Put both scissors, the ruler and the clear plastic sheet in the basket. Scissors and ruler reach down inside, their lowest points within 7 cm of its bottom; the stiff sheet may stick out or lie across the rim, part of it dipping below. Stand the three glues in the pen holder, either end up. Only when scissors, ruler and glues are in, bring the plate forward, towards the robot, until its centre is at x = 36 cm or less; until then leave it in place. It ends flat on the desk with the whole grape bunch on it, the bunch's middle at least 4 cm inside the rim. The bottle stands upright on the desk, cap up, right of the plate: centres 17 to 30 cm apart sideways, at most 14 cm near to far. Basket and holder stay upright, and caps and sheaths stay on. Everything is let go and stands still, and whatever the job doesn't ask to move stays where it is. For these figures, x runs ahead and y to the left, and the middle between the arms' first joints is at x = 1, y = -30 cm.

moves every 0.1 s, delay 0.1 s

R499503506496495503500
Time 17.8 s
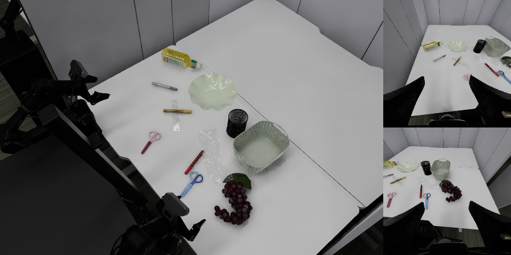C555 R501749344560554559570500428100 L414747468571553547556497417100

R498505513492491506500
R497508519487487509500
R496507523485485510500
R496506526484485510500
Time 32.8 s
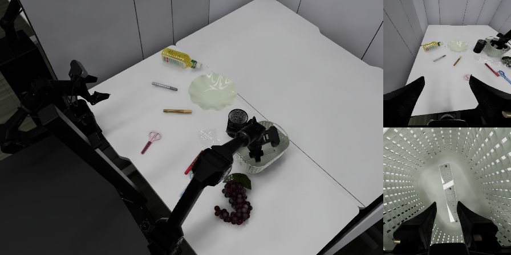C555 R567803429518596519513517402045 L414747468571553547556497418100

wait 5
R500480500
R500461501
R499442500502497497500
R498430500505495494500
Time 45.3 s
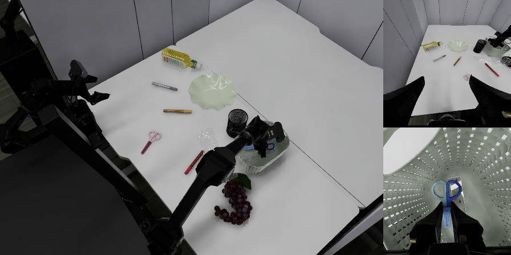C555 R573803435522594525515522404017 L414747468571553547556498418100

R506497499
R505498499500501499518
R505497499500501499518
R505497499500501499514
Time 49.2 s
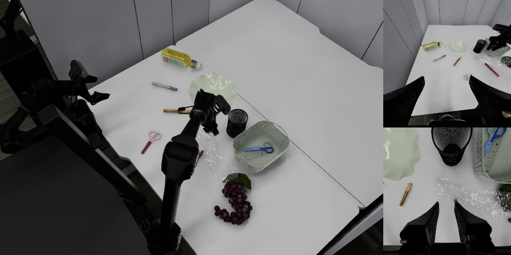C555 R516777440508598519552512415034 L414747468571553547556498418100

R463507500497490502500
R460510500496490502500
R456513500495489502500
R465511500496491502500
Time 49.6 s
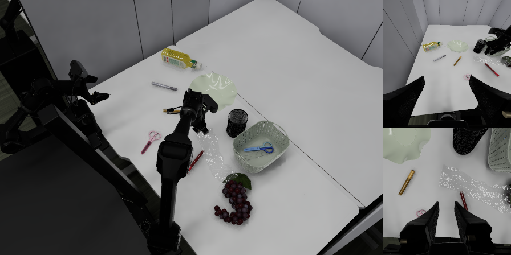C555 R503779442505599516561510422034 L414747468571553547556498418100

R465515499495491502500
R462519499494490502500
R458521499494489501500
R466516500495491501500
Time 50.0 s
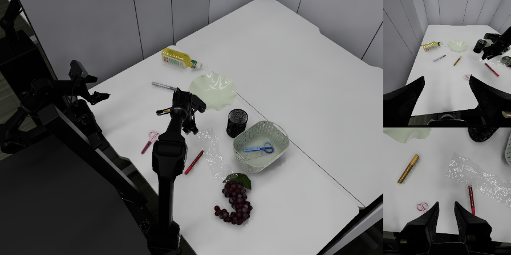C555 R492784442502599512568507427034 L414747468571553547556498418100

R466515501496491501500
R464516502496490501500
R459518503496489501500
R467514502497491501500
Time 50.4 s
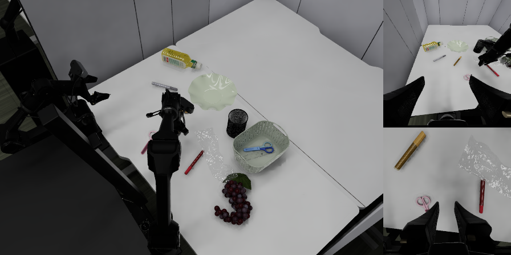C555 R481789442501600507575504434034 L414747468571553547556498418100

R466514501497491501500
R464515501497491501500
R463516501497490501500
R467514500497491501500
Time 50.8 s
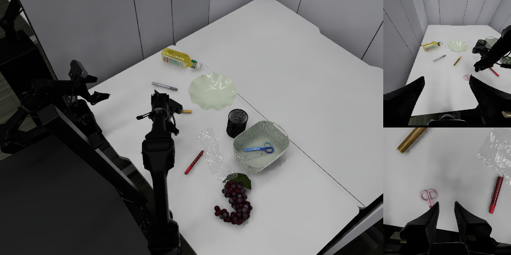C555 R471794443501600504581502441034 L414747468571553547556498418100

R471512500498492501500
R476509500499494501500
R479508500499495501500
R482507500499496501500
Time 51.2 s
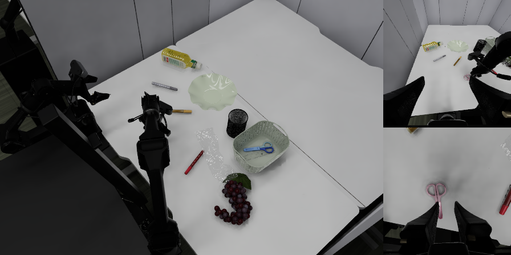C555 R463798443501600502585500447034 L414747468571553547556498418100

R485506500499496501500
R486505500499496501500
R486505499499496501500
R486505499499496501500
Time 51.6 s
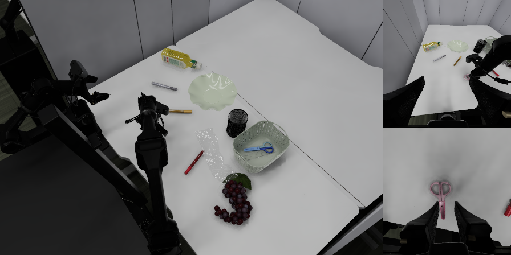C555 R460799444501600502586500449034 L414747468571553547556498418100

R486505499499497502500
R489504499499497502500
R492502499
R494501498
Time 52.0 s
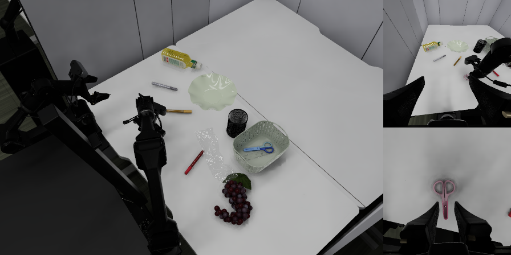C555 R457801444500600502587500451034 L414747468571553547556498418100

R494501498
R494501498
R494501498
R495501498
R497501499
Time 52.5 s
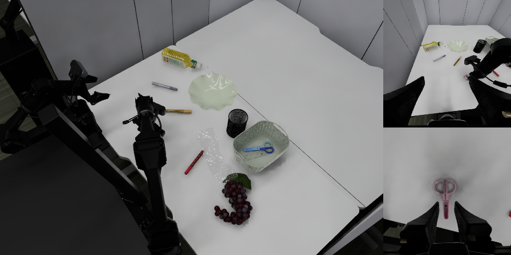C555 R457801444500600501588501452034 L414747468571553547556498418100

hold
hold
hold
hold
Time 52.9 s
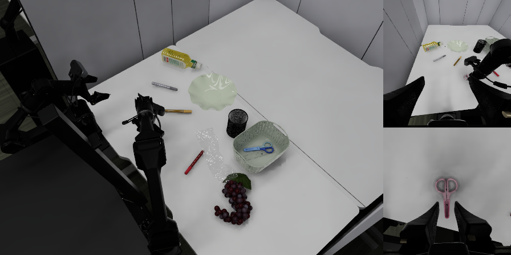C555 R456801444499600501588501453034 L414747468571553547556498418100

hold
R500506500499500499500
R500512500
R500515499
R501511500
R501509500499500499500
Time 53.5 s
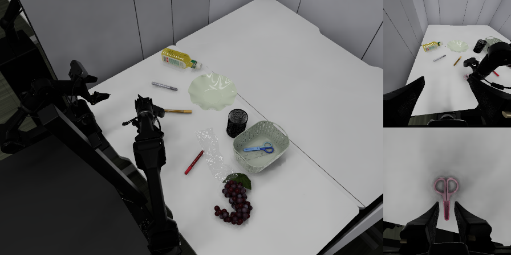C555 R456804443499600499588500453034 L414747468571553547556498418100

R501510500
R501511500
R501510502
R501509502
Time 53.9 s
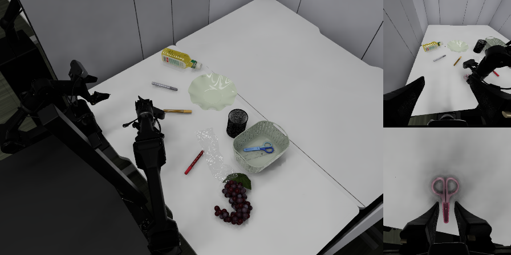C555 R456807443500600497588499453034 L414747468571553547556498418100

R501509502
R501506501
R501505500
R501504500
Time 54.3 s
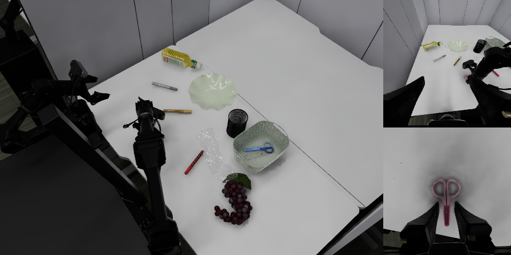C555 R456808443500600498588499453034 L414747468571553547556498418100

R501504500
R501504499
R501503500
R501502500500500500466
R501501500499500500466
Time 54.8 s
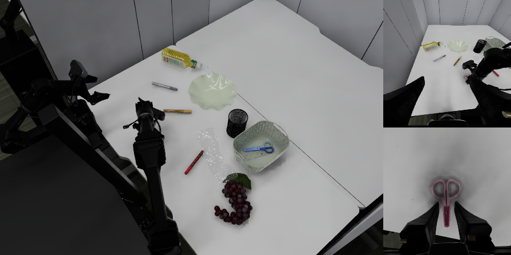C555 R456809443500600498588499453026 L414747468571553547556498418100

R501501500499500500481
R501500500500500500484
R501500501500500500484
R501501500500500500484
R500500500
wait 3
R507483500501502500490
R515465499503504500490
R527463497503507500490
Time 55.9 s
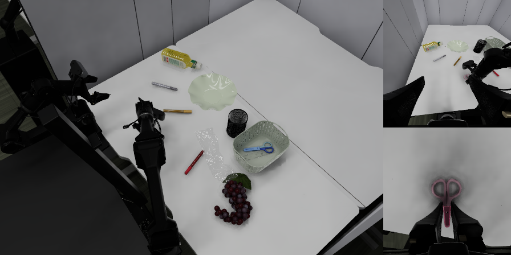C555 R456808443500600498588499453017 L414747468571553547556498418100

R538463497503510500490
R544470496502511500490
R535480495501509500490
R535481494501509500490
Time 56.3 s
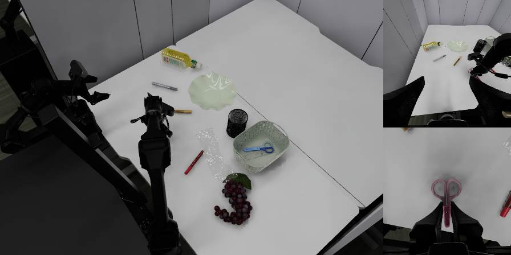C555 R466799443499600501584501446017 L414747468571553547556498418100

R536479493501510500490
R541476493502512500490
R534479495502510500490
R534479494502510499490
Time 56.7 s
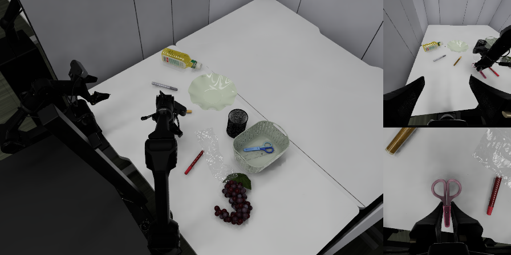C555 R478795442500600502578502438017 L414747468571553547556498418100

R536479493502511499490
R541477492503512500490
R534480493503510500490
R535480493503510500490
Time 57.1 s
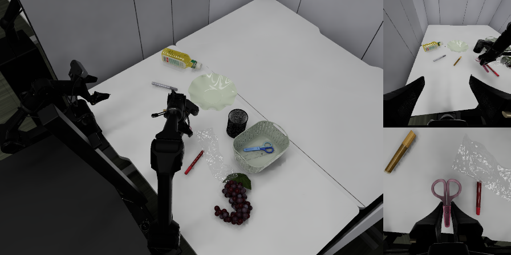C555 R489790441501600505571503430017 L414747468571553547556498418100

R536480494503511499490
R541479493504512499490
R534481494503510499490
R535481494504510499490
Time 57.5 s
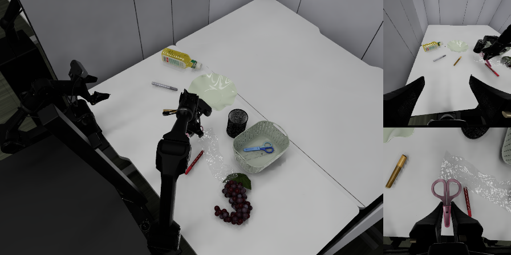C555 R500786440502600507564505423017 L414747468571553547556498418100

R537480494504511499490
R542478495505513499490
R535479496505511499490
R536479496505510498490
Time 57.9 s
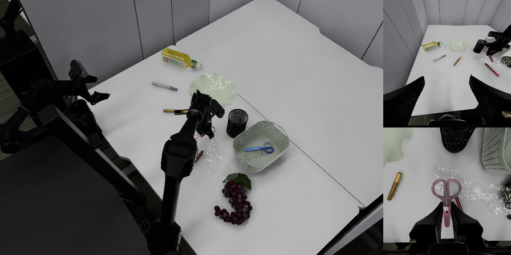C555 R512784438503599509556506417017 L414747468571553547556498418100

R538479496506511498490
R543478496506512498490
R536480496505510498490
R537480496506510498490
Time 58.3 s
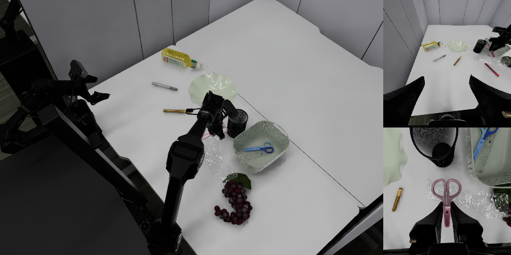C555 R522781437505599513548508413017 L414747468571553547556498418100

R539483495505510498490
R543483495506511497490
R535486496504510498490
R535489495504510498490
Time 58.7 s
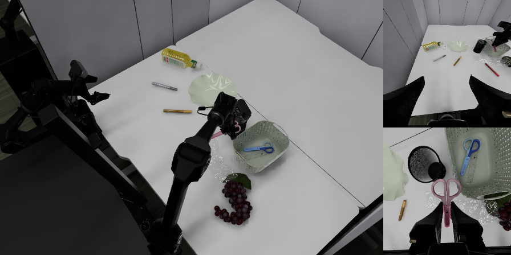C555 R534777436509598517540512409017 L414747468571553547556498418100

R538489495504510498490
R544488494505511497490
R536489494505509498490
R537490494505509497490
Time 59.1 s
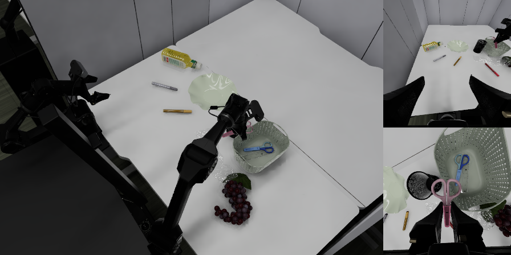C555 R548775435514597520530516406017 L414747468571553547556498418100

R539490495505509497490
R544489496506510496490
R536490496505509496490
R531503495504508497490
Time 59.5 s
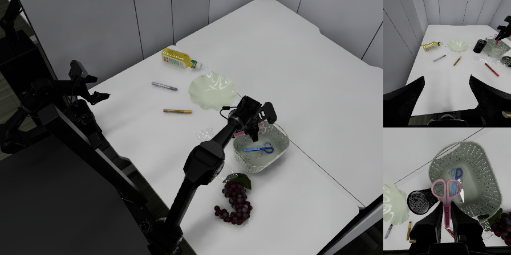C555 R560773434519595524522519404017 L414747468571553547556498418100

R529516495504507498490
R531524497504507497490
R523532497503505498490
R513537498502504499490
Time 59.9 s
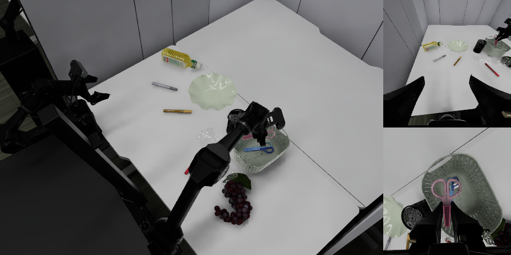C555 R569780433523594525517521404017 L414747468571553547556498418100

R506537499
R504529500
R504523500
R504517500
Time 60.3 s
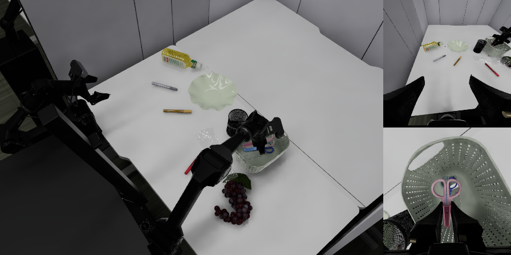C555 R570793432523594524516521403017 L414747468571553547556498418100

R504514500
R504511500
R504508499
R504507499
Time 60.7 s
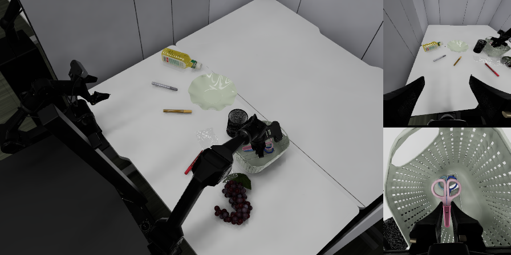C555 R570799432523594525516521404017 L414747468571553547556498418100

R503506499
R503506499
R503505499
R503503499
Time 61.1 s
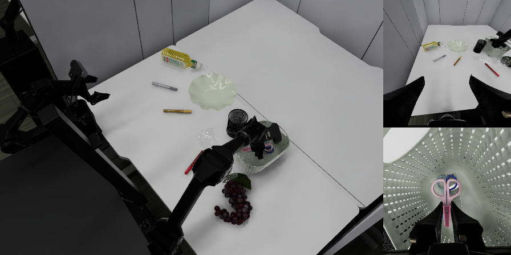C555 R570802432523594525516521404017 L414747468571553547556498418100

R503501499
R503499499
R503498499501501500518
R503498498501501500518
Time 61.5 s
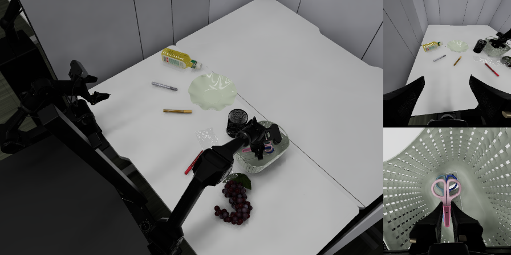C555 R570803433523594525516522404018 L414747468571553547556498418100

R503498498501502500514
R503498499
R502498499
R501498500
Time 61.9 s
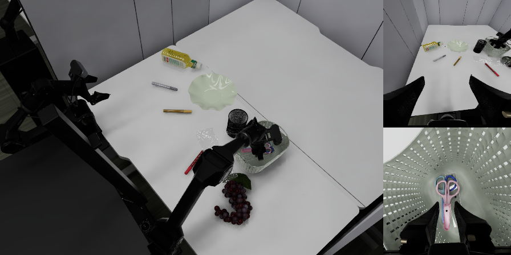C555 R571803432524594525515522404033 L414747468571553547556498418100

hold
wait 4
R497479500499497499500
R494460499499495499500
R486452498497488498506
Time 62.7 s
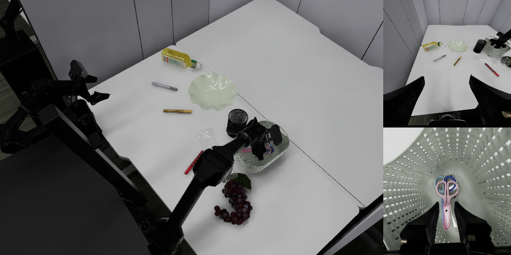C555 R571803432524594525514522403033 L414747468571553547556498418100

R479450499495480495506
R474460498494476494508
R469471497493474495505
R468478496492473495507
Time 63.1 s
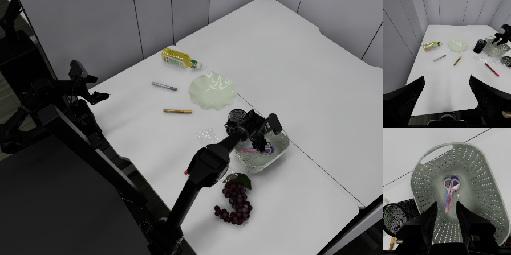C555 R566786431523594526532518407042 L414747468571553547556498418100

R469480495492473494505
R470480495493474494507
R470481495493474494505
R470484495493474494507
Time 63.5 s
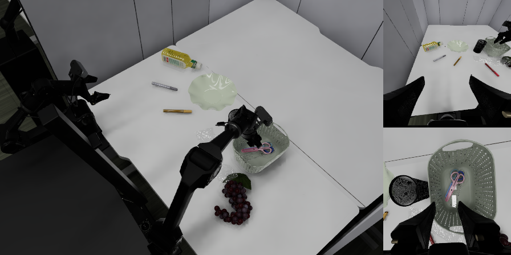C555 R557779430521594527557510419050 L414747468571553547556498418100

R470487495493473494505
R470490495492473494507
R470493494492473495505
R470497494492474495506
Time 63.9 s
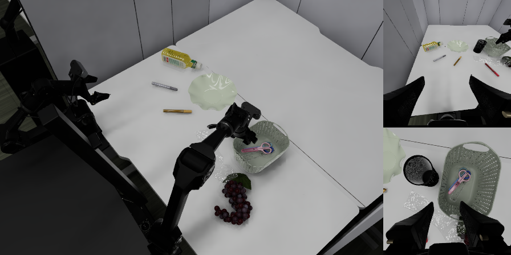C555 R549775428520594527576503435058 L414747468571553547556498418100

R470499494492474496505
R470503494491474496507
R470505494491474496505
R470508494490474497506
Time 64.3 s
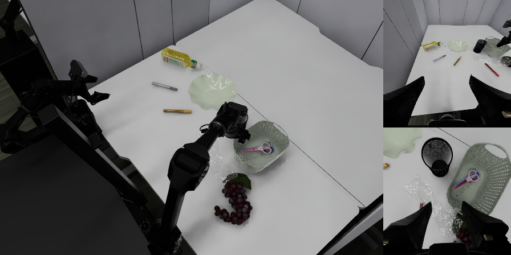C555 R540775427516596525592495461067 L414747468571553547556498418100

R470510493490474498500
R471511493490474498506
R471512493490474498500
R472514493490473498506
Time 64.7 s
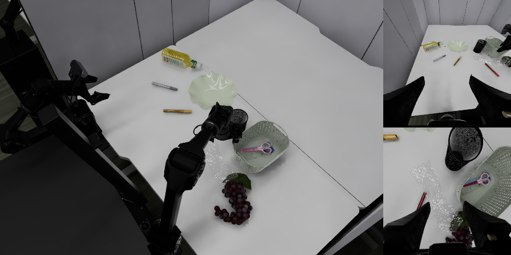C555 R531778425512597519599490488074 L414747468571553547556498418100

R474515493490473499505
R477517494490474499507
R480520494490474500505
R483525494489476500507
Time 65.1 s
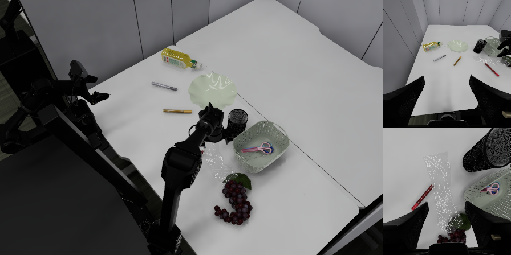C555 R524782424509599515598489516082 L414747468571553547556498418100

R487527494489479501505
R490525494490482501500
R493517495493487501500
R495514496494490501500
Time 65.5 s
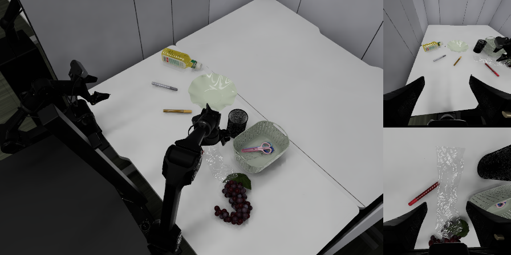C555 R521789423506599509593492536088 L414747468571553547556498418100

R495513497494491501500
R496514497494492501500
R496512498495492500500
R497510499496492500500
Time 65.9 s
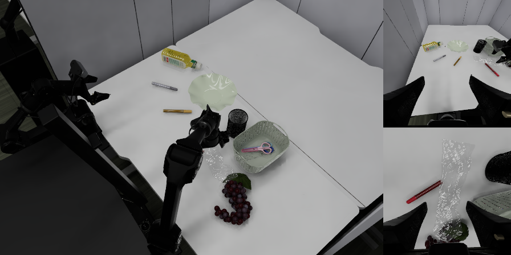C555 R520793422504600505590494543088 L414747468571553547556498418100

R497510500496491500500
R497508500496493500500
R497506501497495500500
R498503501498496500500
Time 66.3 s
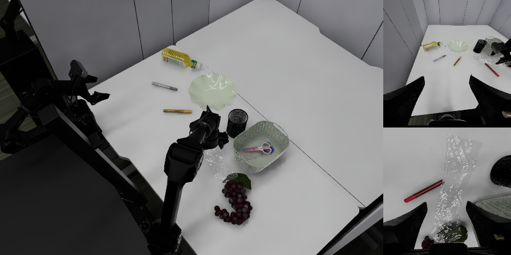C555 R520795422504600503587496548088 L414747468571553547556498418100

R498502501498497500500
R498502500498497500500
R498502500498498500500
R497501500
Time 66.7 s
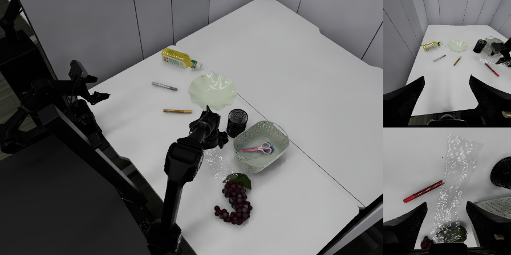C555 R520795422504600502587496550088 L414747468571553547556498418100

hold
hold
hold
hold
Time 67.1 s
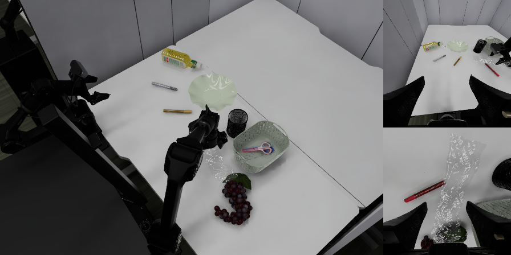C555 R519796422504600501586496551088 L414747468571553547556498418100

hold
R505510500
R508519500
R509521500
R509520500
R509517499
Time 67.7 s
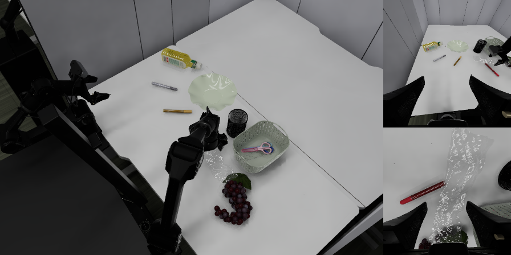C555 R520800422503600499585498552088 L414747468571553547556498418100

R507516498
R505513498
R504512498
R504512497
